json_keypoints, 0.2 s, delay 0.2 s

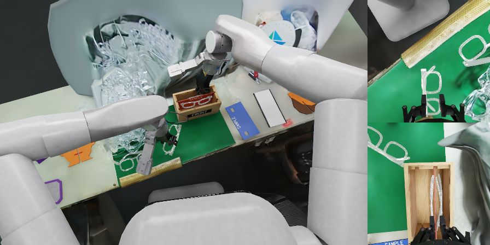R 524 -102 142, -3 22 -98, 99 13 0, 9. L 346 54 94, -4 -7 -100, 42 91 -8, 22. Camera 119 20 844, 37 -5 -93, -15 -99 0
{"right": {"points": [527.3, -127.9, 259.2, 509.4, -103.7, 142.1, 538.3, -99.8, 142.2]}, "left": {"points": [350.1, 63.1, 213.4, 354.6, 73.5, 92.1, 336.9, 35.2, 95.5]}}

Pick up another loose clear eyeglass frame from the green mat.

{"right": {"points": [527.3, -127.9, 259.2, 509.8, -103.7, 142.1, 538.0, -99.9, 142.2]}, "left": {"points": [353.2, 59.2, 190.6, 365.9, 86.7, 67.4, 333.3, 11.9, 74.6]}}
